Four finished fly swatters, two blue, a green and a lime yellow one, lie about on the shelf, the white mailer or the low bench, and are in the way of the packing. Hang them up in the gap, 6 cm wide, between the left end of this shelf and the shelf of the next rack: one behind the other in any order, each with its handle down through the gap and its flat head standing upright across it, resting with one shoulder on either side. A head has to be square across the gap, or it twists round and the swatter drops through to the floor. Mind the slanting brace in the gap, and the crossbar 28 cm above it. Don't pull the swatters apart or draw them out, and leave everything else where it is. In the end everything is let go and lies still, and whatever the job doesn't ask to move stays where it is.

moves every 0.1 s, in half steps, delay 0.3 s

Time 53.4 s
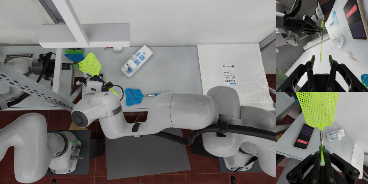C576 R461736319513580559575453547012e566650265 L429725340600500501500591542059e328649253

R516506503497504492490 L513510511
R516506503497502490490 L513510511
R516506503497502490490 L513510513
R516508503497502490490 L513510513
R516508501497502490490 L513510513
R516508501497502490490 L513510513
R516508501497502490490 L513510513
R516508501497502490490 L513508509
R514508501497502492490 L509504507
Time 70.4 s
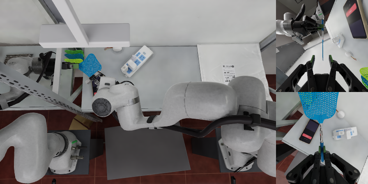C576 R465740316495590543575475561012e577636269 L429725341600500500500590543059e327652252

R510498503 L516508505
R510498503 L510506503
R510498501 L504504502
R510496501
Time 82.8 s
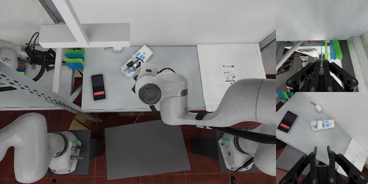C576 R508718323498590544576473560045e612611259 L394751355576565502497500600010e328649251

L429420458
L439428461
L462444471
L481458482
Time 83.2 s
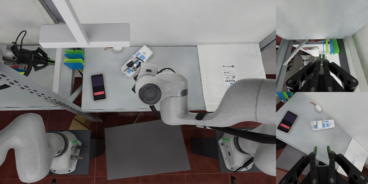C576 R508718323498590544576473560045e612611259 L381742351575566502497500600010e330645242

L497470490498504496500
L504474494498504494500
L504476496500504494500
L504476496500502494500
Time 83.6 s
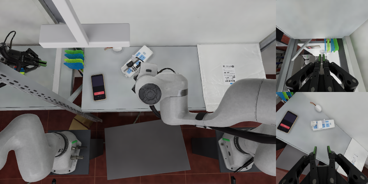C576 R508718323498590544576473560045e612611259 L376738348575566502497500600010e332643237

L504478496500502494500
L502478496500502494500
L502478496500502494500
L502478496500502494500
L502478496500502494500
L502478496500502494500
L500480496
L498486496
L498492498
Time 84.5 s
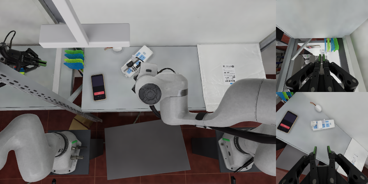C576 R508718323498590544576473560045e612611259 L377736347576565502497500600010e332642237

hold
hold
hold
hold
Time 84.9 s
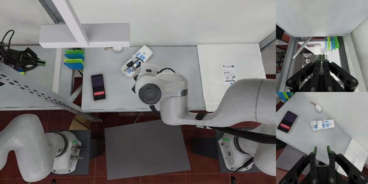C576 R508718323498590544576473560045e612611259 L376735347577564502498500600010e332642237

hold
hold
hold
hold
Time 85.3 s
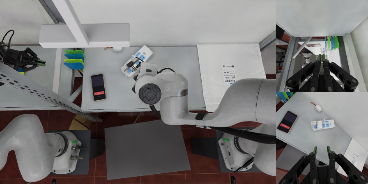C576 R508718323498590544576473560045e612611259 L376735347577564502498500600010e332642237

hold
hold
hold
hold
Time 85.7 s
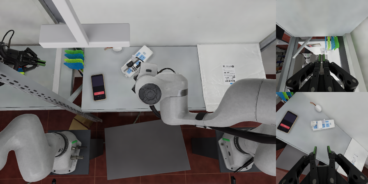C576 R508718323498590544576473560045e612611259 L376735347577564502498500600010e332642237

hold
hold
hold
hold
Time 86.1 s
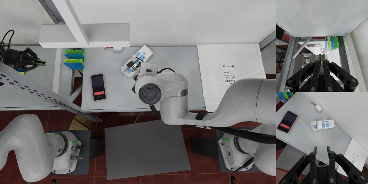C576 R508718323498590544576473560045e612611259 L376735347577564502498500600010e332642237

done
